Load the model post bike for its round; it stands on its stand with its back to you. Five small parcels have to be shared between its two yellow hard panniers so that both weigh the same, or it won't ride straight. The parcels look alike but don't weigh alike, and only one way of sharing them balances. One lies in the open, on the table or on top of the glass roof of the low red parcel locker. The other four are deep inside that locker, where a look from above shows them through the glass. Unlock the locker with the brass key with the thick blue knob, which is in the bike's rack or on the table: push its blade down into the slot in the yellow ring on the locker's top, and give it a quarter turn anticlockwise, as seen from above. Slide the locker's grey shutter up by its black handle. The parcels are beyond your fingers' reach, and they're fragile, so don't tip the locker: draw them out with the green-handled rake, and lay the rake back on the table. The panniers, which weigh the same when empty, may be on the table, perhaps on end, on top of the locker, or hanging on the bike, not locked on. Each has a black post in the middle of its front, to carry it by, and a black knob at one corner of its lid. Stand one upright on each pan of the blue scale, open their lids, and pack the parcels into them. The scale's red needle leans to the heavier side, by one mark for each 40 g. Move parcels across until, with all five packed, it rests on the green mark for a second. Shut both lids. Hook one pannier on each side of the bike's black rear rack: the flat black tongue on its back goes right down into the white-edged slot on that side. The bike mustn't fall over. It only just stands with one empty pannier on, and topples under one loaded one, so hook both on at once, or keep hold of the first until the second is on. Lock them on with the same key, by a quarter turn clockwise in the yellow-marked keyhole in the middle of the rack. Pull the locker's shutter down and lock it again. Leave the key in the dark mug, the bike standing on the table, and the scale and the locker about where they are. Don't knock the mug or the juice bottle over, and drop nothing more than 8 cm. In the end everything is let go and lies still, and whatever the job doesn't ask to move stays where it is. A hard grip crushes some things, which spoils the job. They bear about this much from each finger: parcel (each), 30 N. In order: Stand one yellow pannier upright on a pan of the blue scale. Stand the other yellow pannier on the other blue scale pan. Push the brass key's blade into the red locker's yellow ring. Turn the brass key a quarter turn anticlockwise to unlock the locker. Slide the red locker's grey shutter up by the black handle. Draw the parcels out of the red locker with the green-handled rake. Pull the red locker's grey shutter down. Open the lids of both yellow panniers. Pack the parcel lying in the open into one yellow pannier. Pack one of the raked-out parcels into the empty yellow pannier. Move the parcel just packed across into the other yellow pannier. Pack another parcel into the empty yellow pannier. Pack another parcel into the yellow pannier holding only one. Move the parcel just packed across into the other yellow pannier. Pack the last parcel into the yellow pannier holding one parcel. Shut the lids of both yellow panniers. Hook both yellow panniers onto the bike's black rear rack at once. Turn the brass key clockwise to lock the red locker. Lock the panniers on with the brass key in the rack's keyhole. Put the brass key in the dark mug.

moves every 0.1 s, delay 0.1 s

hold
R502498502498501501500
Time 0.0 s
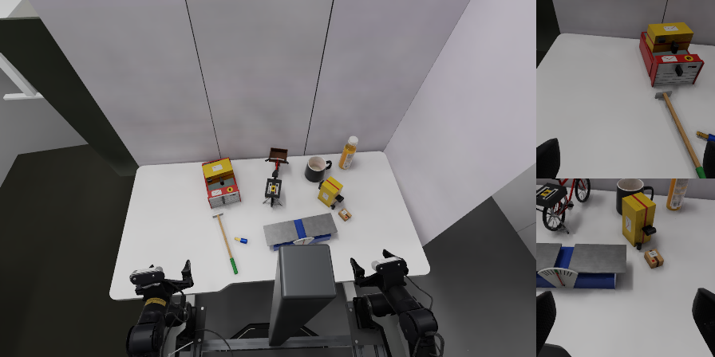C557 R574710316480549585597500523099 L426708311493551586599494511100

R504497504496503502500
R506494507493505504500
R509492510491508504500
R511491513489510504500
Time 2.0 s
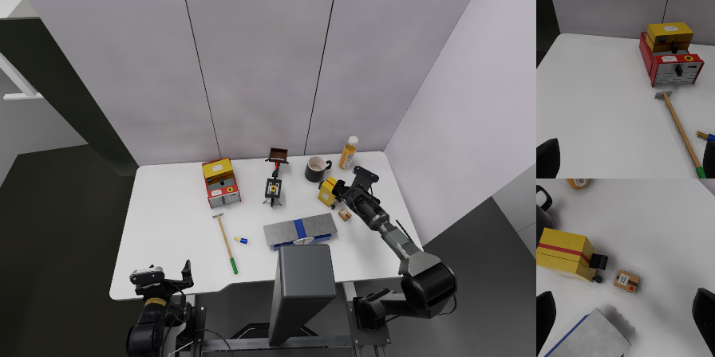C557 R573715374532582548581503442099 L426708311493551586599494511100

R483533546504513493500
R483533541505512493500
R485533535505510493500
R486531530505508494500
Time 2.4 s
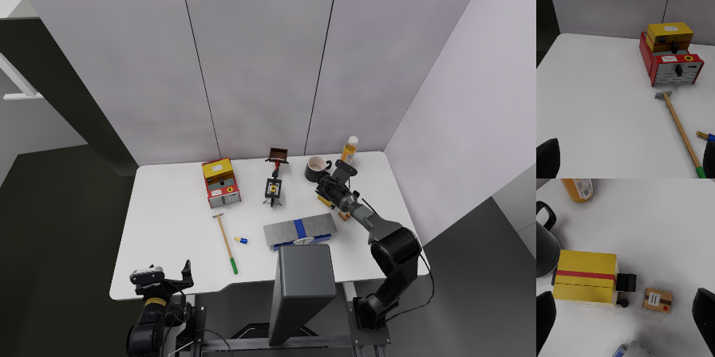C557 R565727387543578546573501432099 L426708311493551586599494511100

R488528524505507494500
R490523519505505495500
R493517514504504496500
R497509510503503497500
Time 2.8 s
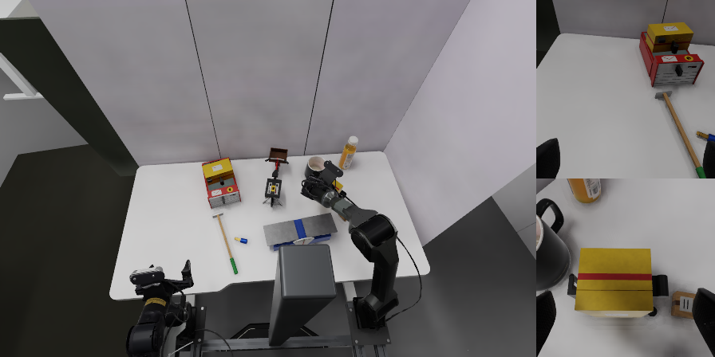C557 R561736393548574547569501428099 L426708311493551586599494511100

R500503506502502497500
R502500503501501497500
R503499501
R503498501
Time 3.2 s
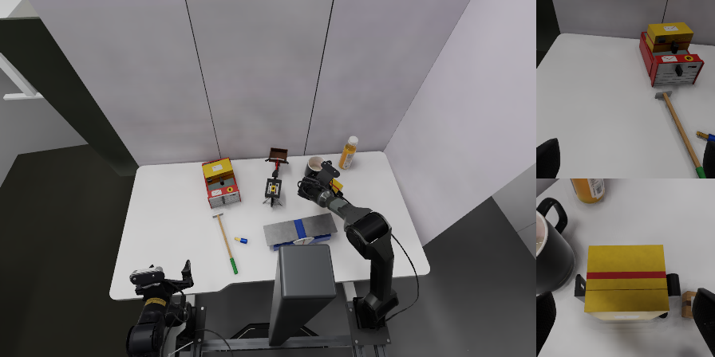C557 R560738395549573548568502427099 L426708311493551586599494511100

R503498501
R503499501
R503499500
hold
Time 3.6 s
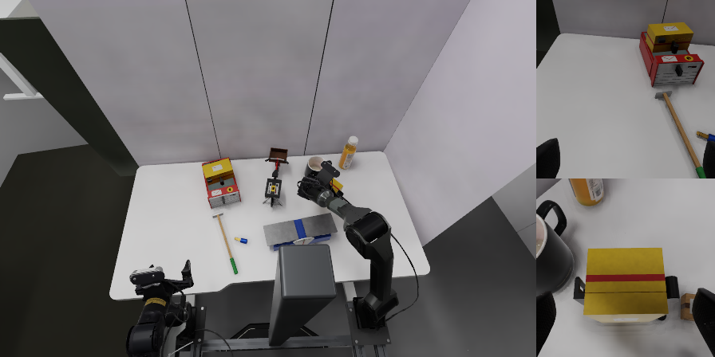C557 R561737395550572548568501427099 L426708311493551586599494511100

hold
hold
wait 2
R500501500500500500494
R500502501500500500494
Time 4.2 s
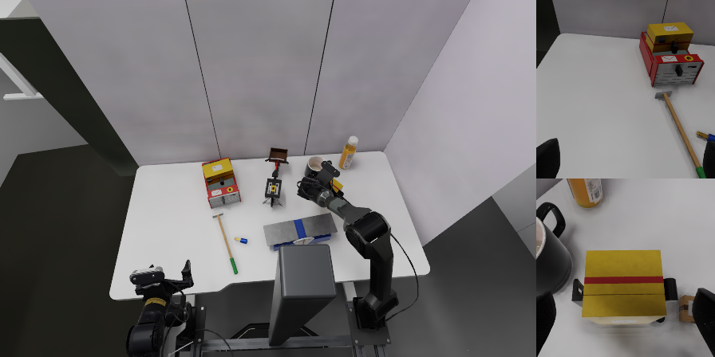C557 R561737395551572548568500427097 L426708311493551586599494511100

R501503501500500500491
R501504501500500500494
R501504501500499501491
R501504501500499501493
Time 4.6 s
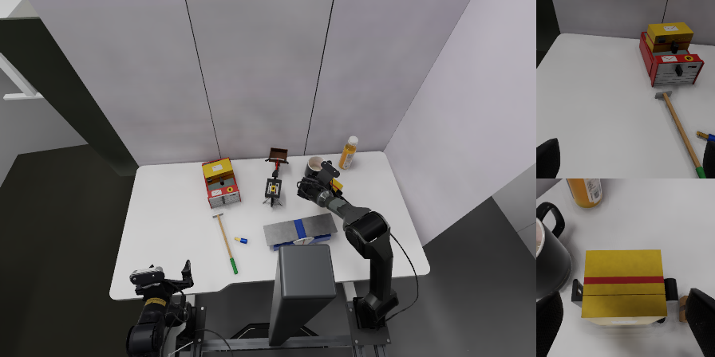C557 R561738395551571548568500426086 L426708311493551586599494511100

R505509505
R508514508
R511518510
R514520511
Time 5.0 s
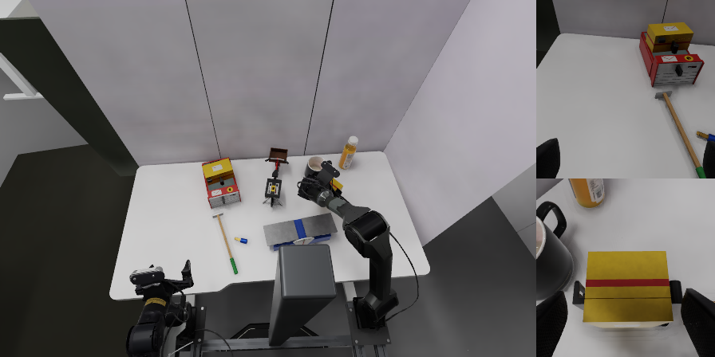C557 R562740397551572548568501427082 L426708311493551586599494511100

R514519511
R513518511
R509513507
R505508504
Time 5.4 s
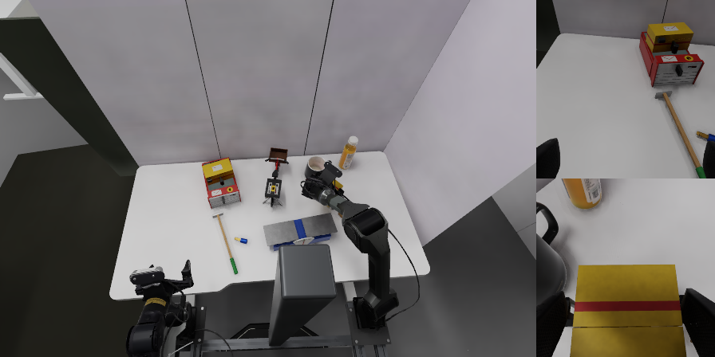C557 R566745400551572548568500427082 L426708311493551586599494511100

R502504502
R501503500
R501503500
R501503500
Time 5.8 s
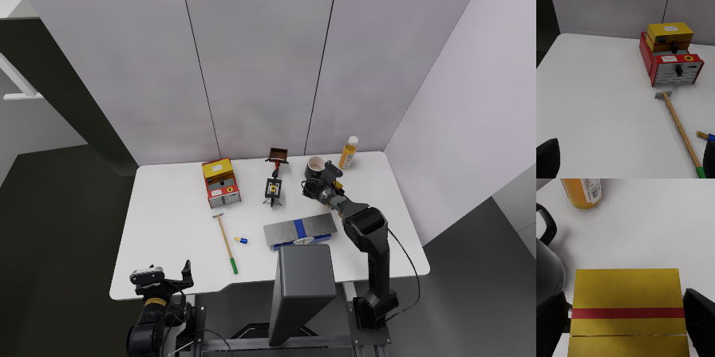C557 R566746401551572548569501427082 L426708311493551586599494511100

R501503500500500500460
R501502500500500500460
R501501500500500500460
R500501500500500500460
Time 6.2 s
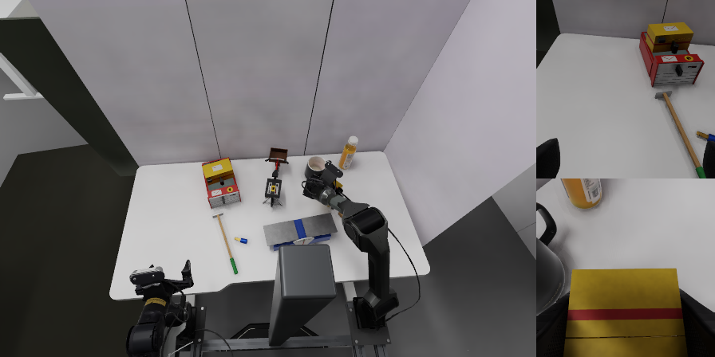C557 R566746401550572548569501427066 L426708311493551586599494511100

R500501500500500500460
R500501500500500500460
R500490499
R500478499
R499467494499503506490
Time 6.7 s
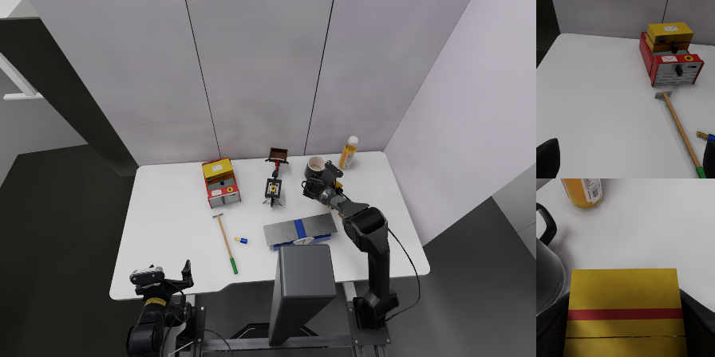C557 R566746401550572548569500428066 L426708311493551586599494511100

R499456490499506511490
R498452486499510517490
R497454483498511520490
R496465481497511522490
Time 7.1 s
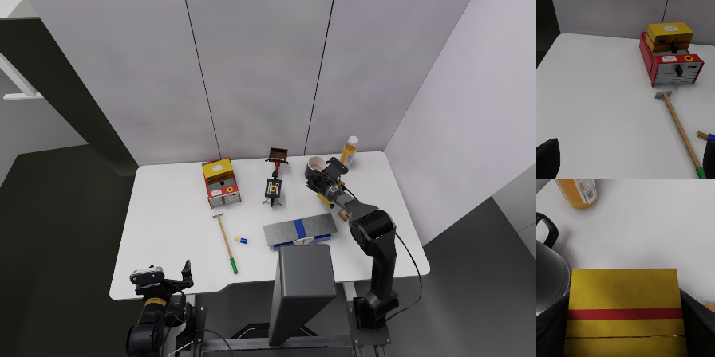C557 R566736397543580541562508422066 L426708311493551586599494511100

R494473480497511522490
R493481481497511522490
R492486481497511523490
R492487482498510523490
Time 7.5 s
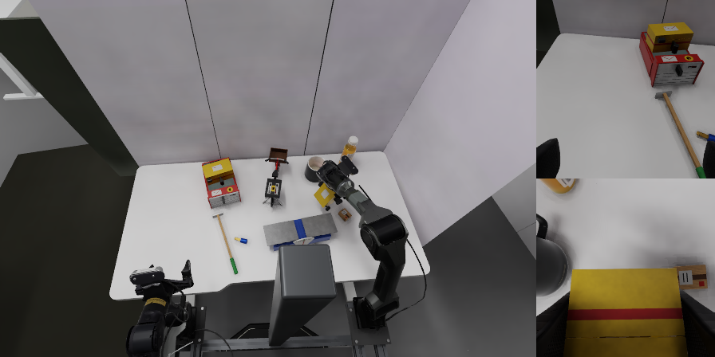C557 R565732391528591531547515413066 L426708311493551586599494511100

R492488482498510523490
R491490482498510523490
R491491482498510523490
R490491482498510524490
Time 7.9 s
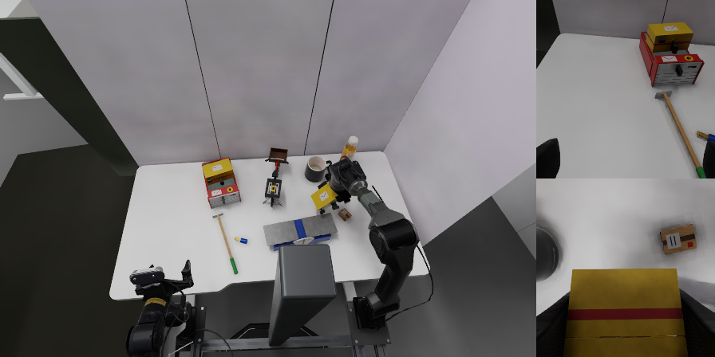C557 R565731384510597523531519407066 L426708311493551586599494511100

R489491483499510524490
R488493485500510524490
R488496486500510524490
R488499487500510524490
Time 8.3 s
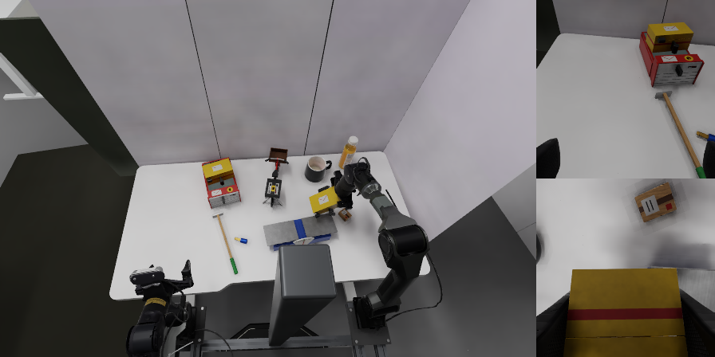C557 R564733377490598517513518403066 L426708311493551586599494511100

R488501487500510524490
R488502487501510524490
R488503488501510524490
R488503489501511524490
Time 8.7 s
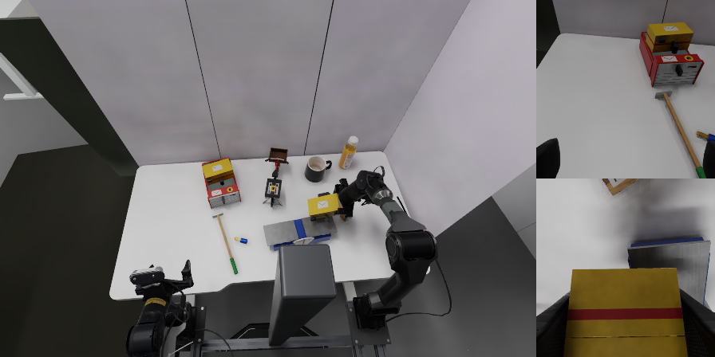C557 R562737371469594514497513401066 L426708311493551586599494511100

R489504490501511524490
R489504490501511523490
R490504491502511522490
R491499496503508516490
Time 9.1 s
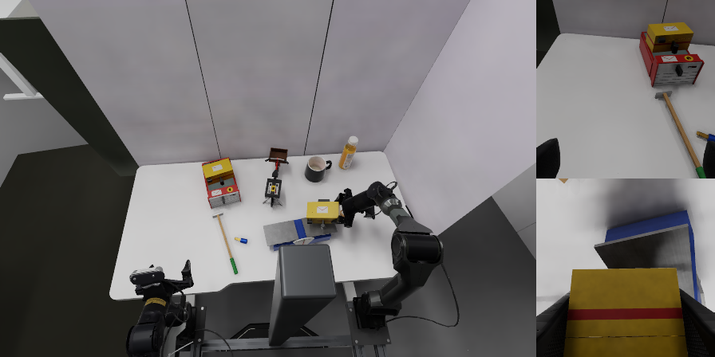C557 R561743365450585515481506402066 L426708311493551586599494511100

R492498499503506514490
R493498500503505512490
R494499499503505512490
R494500500502505510490
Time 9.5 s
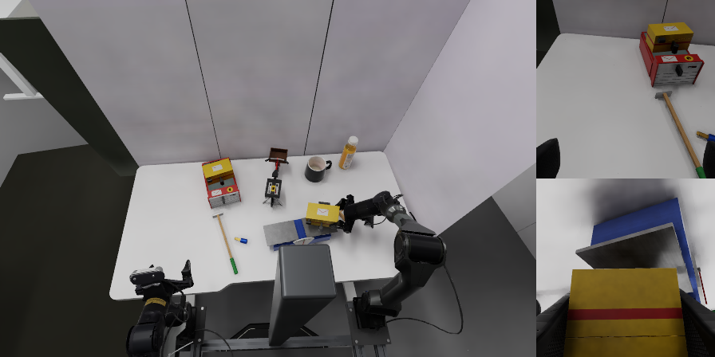C557 R560745363442579519474503404066 L426708311493551586599494511100

R494500501502504509490
R494500501501504508490
R495500501501504508490
R495500501501504509490
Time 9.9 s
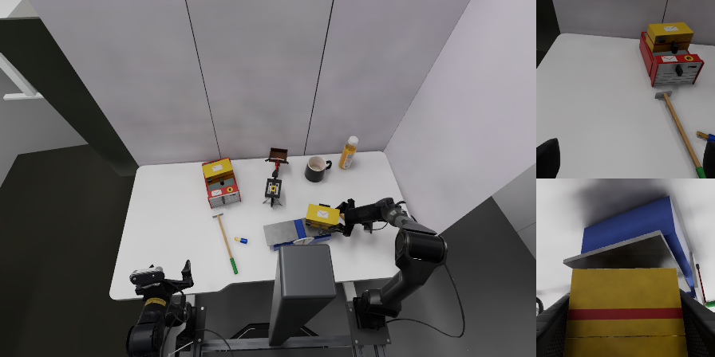C557 R559747361437575520470500405066 L426708311493551586599494511100

R495498502502503508490
R495496503502502506490
R495493504502501504490
R495493504502500503490
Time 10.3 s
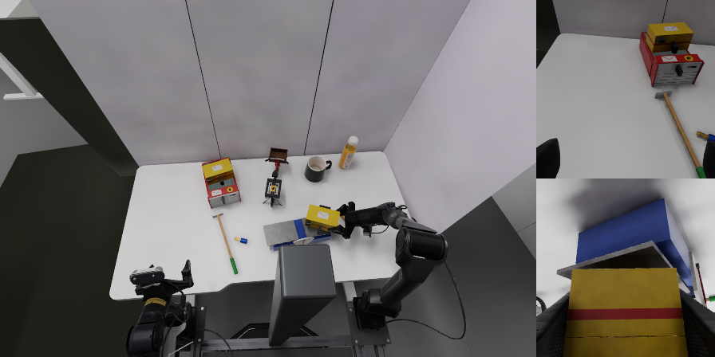C557 R559749361435573522467499406066 L426708311493551586599494511100

R495493504502500503490
R495493504502500503490
R496493503502500503490
R496494502
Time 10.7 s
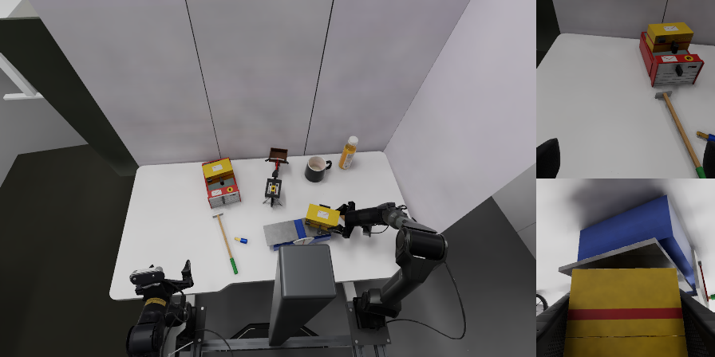C557 R559748361434572523466499406066 L426708311493551586599494511100

R497496501
R499497501
R500498501
hold
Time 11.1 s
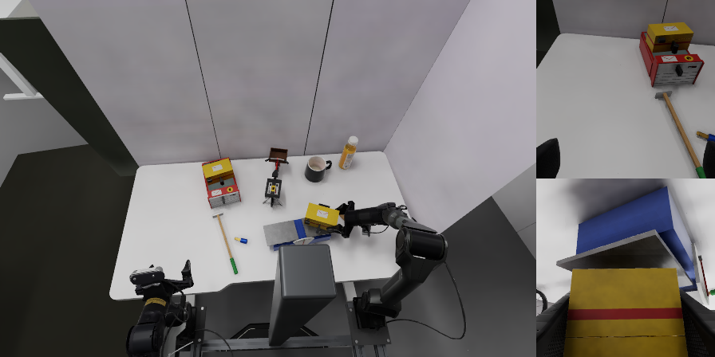C557 R558747361433571523467499406066 L426708311493551586599494511100

hold
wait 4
R501504501500500502490
R501509503501501504490
R501513503501501503490
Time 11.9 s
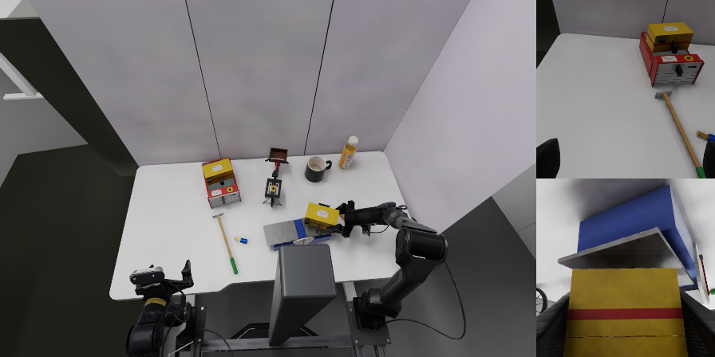C557 R558747362432569523467500406066 L426708311493551586599494511100

R501516501
R500518498
R501520497
R502516497
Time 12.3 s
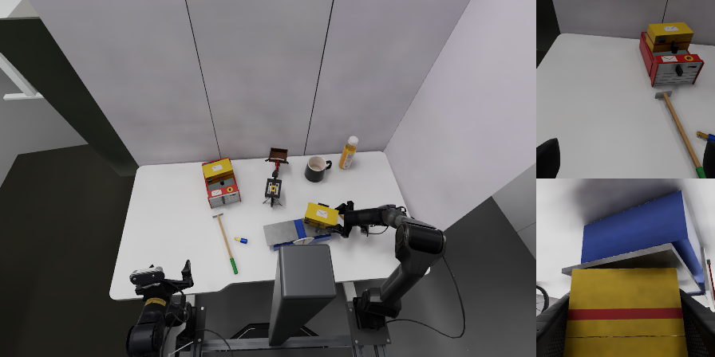C557 R558751363430567524467501405066 L426708311493551586599494511100

R502511497
R502508497497501500517
R502507497497501500517
R502507497497501500515
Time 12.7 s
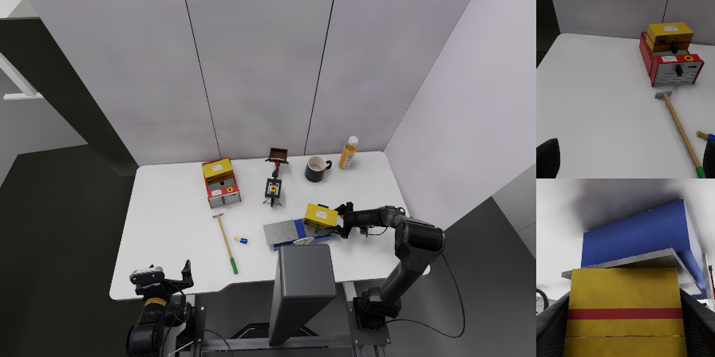C557 R558752363430567525467501405080 L426708311493551586599494511100

R501507497
R501506497
R501505498
R501504498
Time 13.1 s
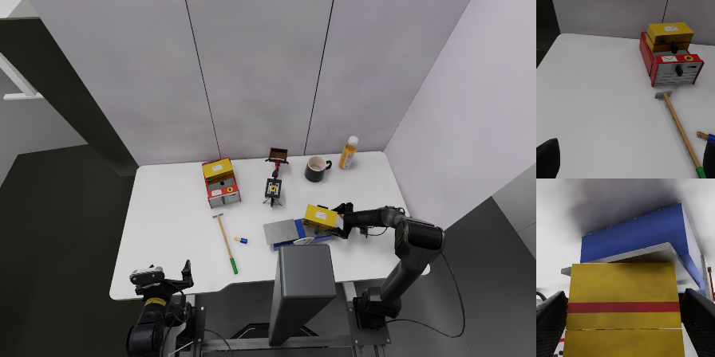C557 R558753363430567524467499406082 L426708311493551586599494511100

R507497496
R513490494
R518483491
R519477489
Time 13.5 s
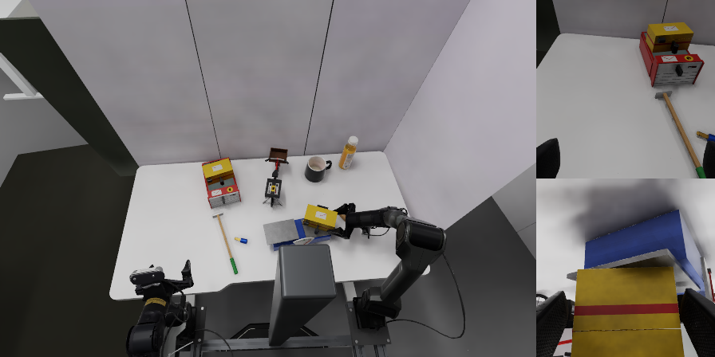C557 R562752362431568524465498406082 L426708311493551586599494511100

R517478491
R515480493
R509486496
R505490498
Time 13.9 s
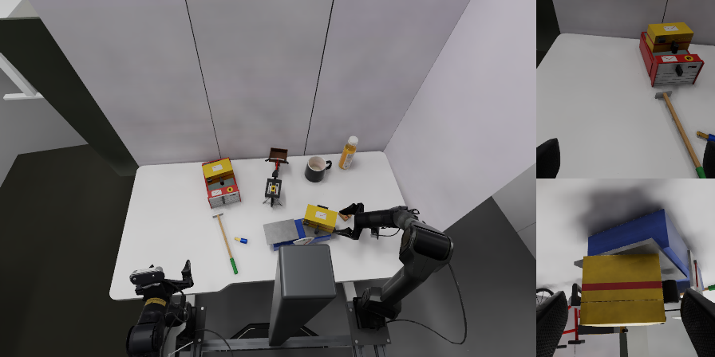C557 R567746360430568524465497406082 L426708311493551586599494511100

R501494499
R501494500
R500495500
R500495500
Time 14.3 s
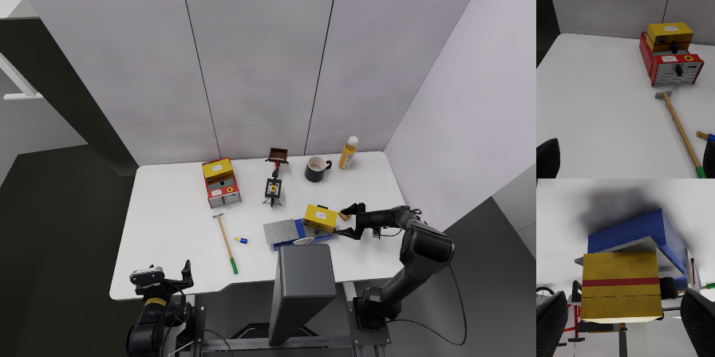C557 R567746359430568524466497406082 L426708311493551586599494511100

R500496501
R500497501
hold
hold
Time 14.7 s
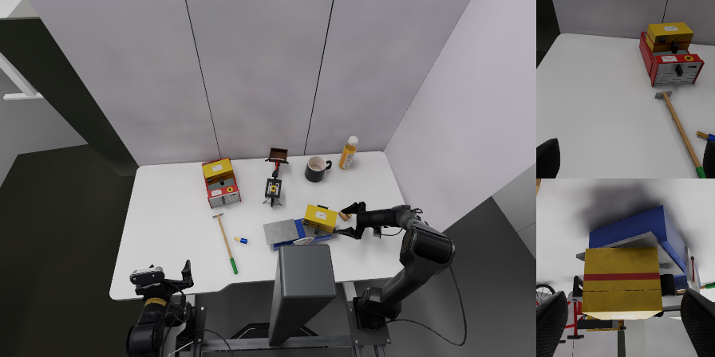C557 R567745360430568524467499406082 L426708311493551586599494511100

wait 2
L500499500
L500497501499500500500
L500493503498500499500
L500488506497500498500
L499484509496499498500
L500480512494499497500
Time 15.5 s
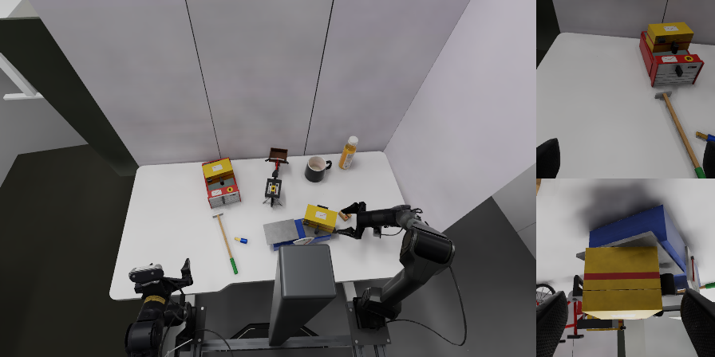C557 R567745360430568524467499406082 L426705312493553584599494512100

L500478516493499496500
L500476520492499496500
L501476524492498496500
L501476529491498496500
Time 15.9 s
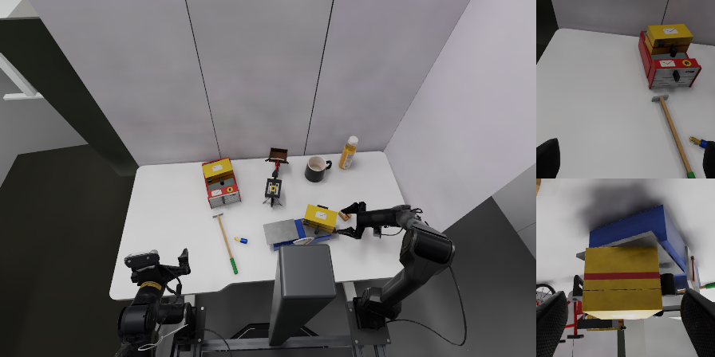C557 R567745360430568524467499406082 L426697318494560580599491513100

L502478535490498496500
L504480541489498495500
L507483546489498495500
L509486551489497496500
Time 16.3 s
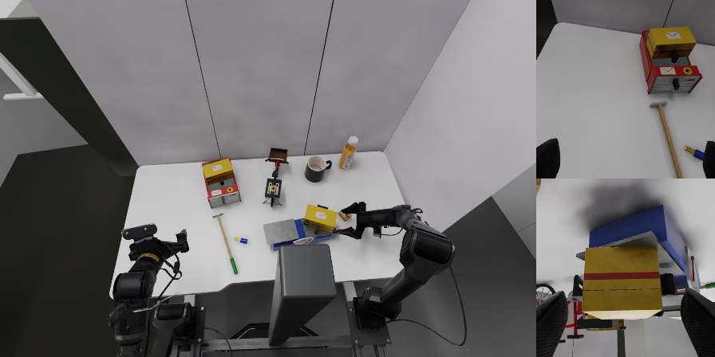C557 R567745360430568524467499406082 L426690331496568573598488516100

L510491556489497497500
L511497560488496498500
L514504562488496498500
L517511563488496498500
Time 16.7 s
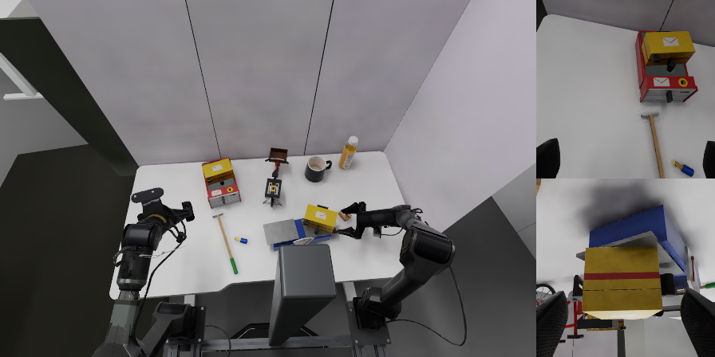C557 R567745360430568524467499406082 L429688350496577563597488521100

L519517563489496499500
L520524563489496499500
L522529561489496500500
L523535558490496500500
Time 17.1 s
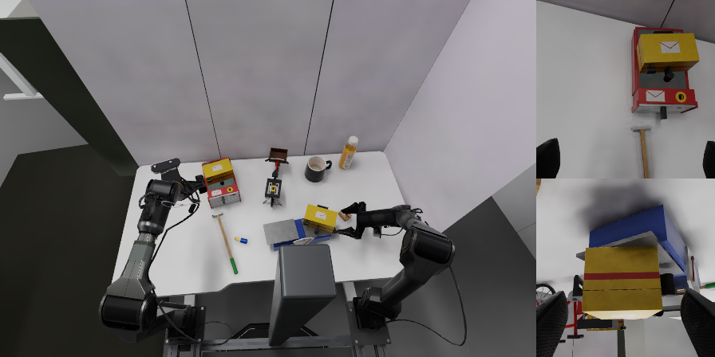C557 R567745360430568524467499406082 L434696373495585552596490526100

L525540554490496501500
L525544549491496501500
L524545544491497502500
L523546538492497502500
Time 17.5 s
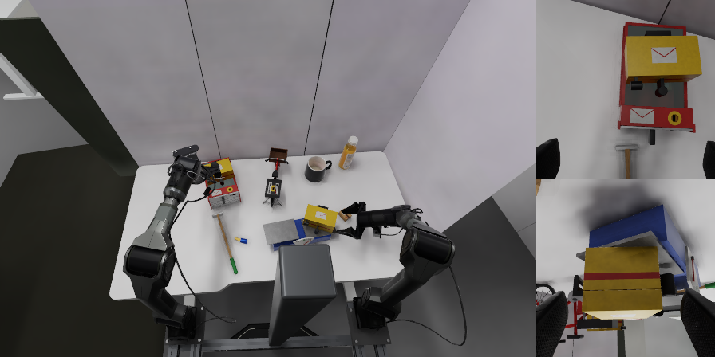C557 R567745360430568524467499406082 L441711390492590542595494531100

L522545533493497502500
L520543527494497502500
L518540522494497502500
L516535518495498502500
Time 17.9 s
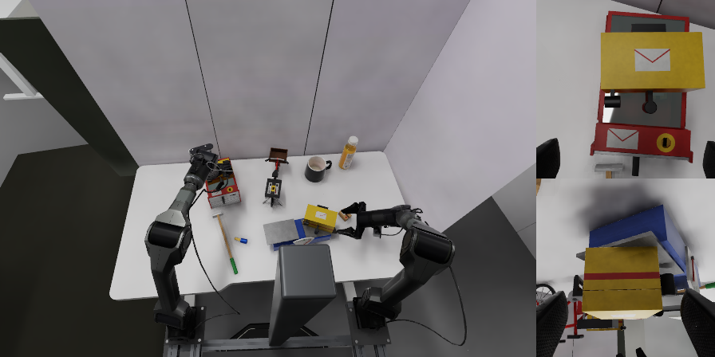C557 R567745360430568524467499406082 L447726400490593535594498533100

L513529513496498501500
L510522509497498501500
L507513505
L504505502
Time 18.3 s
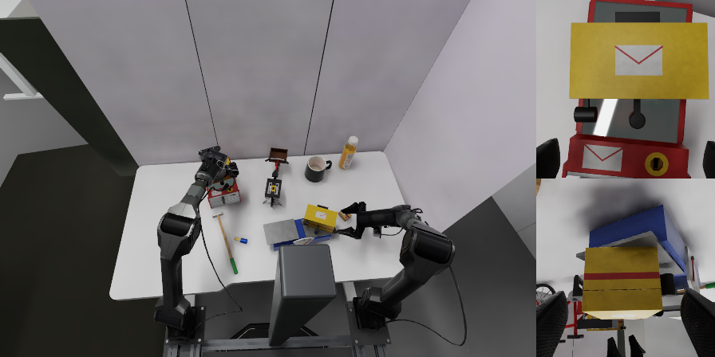C557 R567745360430568524467499406082 L450735404488594532594500535100

L503501500
L502499500
L502499499
L502500499
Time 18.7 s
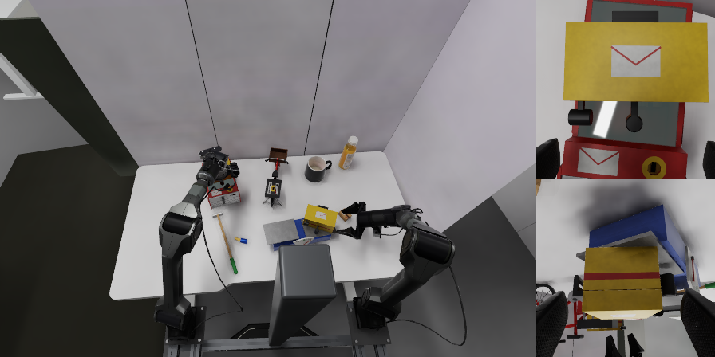C557 R567745360430568524467499406082 L451735405488594532594500535100

L502500499
hold
hold
hold
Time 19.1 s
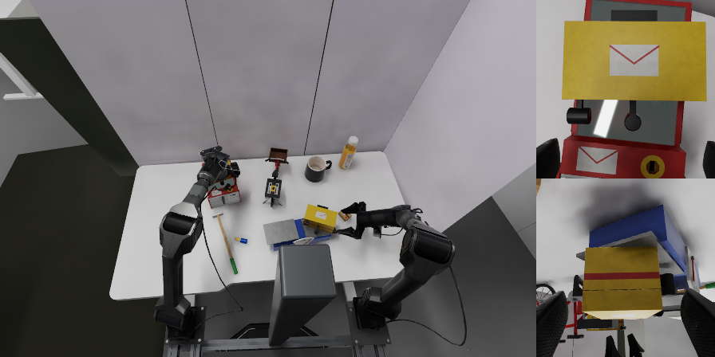C557 R567745360430568524467499406082 L451735404488594531594501535100

hold
hold
L500504501500500500482
L500508502500500500482
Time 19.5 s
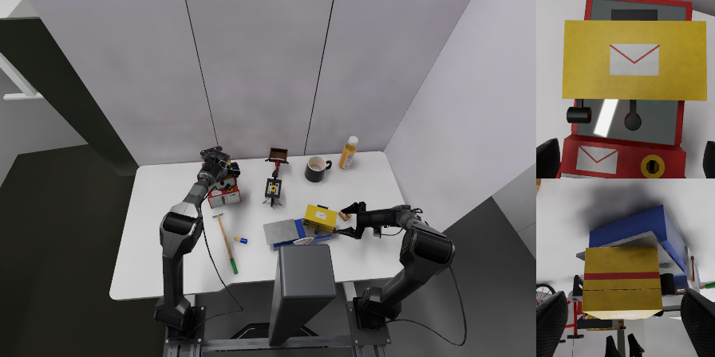C557 R567745360430568524467499406082 L451736404487594531594501535092

L499511503500500500473
L499512504500500500482
L499513505501500500473
L499514505501500500481
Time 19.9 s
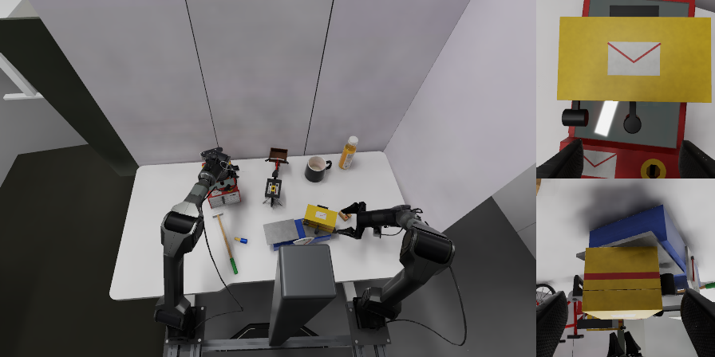C557 R567745360430568524467499406082 L451738405487594530593501536057

L499514505501500500474
L498514504500500500482
L498511503500500499491
L498507502
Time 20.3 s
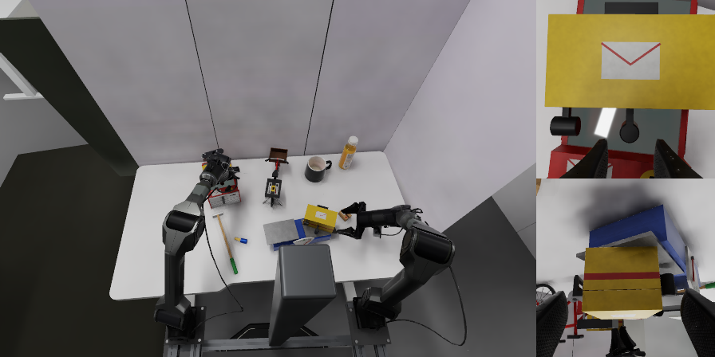C557 R567745360430568524467499406082 L451742406487594531594501535031

L497510503
L497515503
L496520504
L496523505
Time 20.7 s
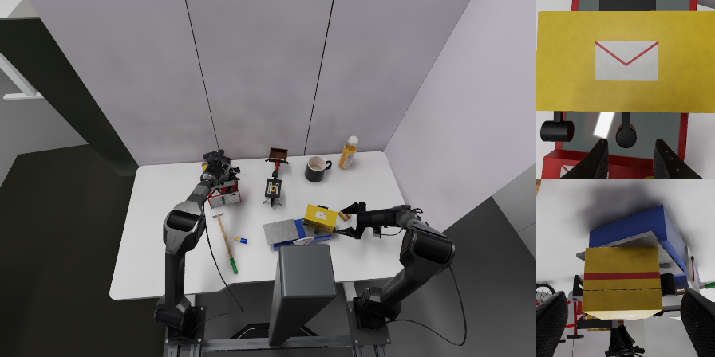C557 R567745360430568524467499406082 L452745407488594531594501535031

L495522505
L495520505
L495513503
L496508502
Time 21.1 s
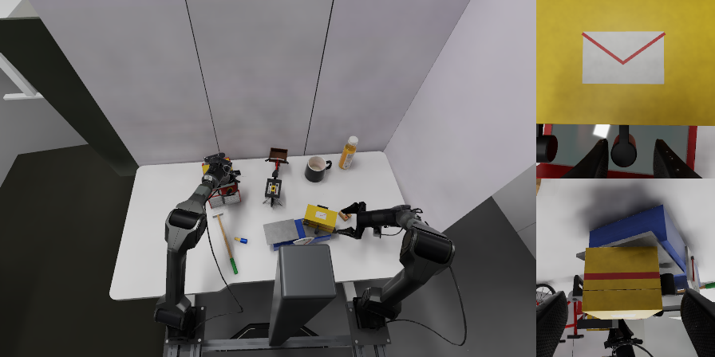C557 R567745360430568524467499406082 L452750408488594531594501535031

L496504502
L496503501
L496503501
L496503501
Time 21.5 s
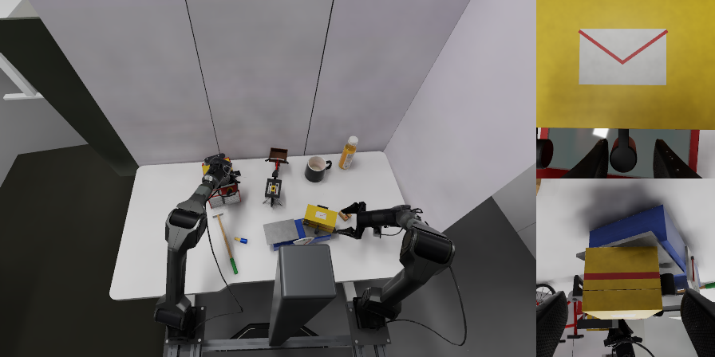C557 R567745360430568524467499406082 L451751408488594531594501535031

L496502501501500500469
L497501501500500500469
L499500500500500500483
L499500500500500500486
